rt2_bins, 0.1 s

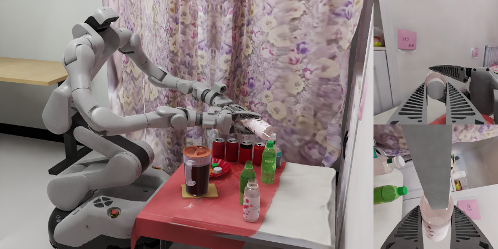R 728 21 318, 91 39 -10, 17 -14 98, 74. L 660 56 337, 81 -57 -11, -57 -82 0, 45. Camera 1035 -1660 930, -33 88 -34, 94 35 0

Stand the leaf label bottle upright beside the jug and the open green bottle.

0 128 128 130 124 123 128 160 128 128 128 128 128 128 160
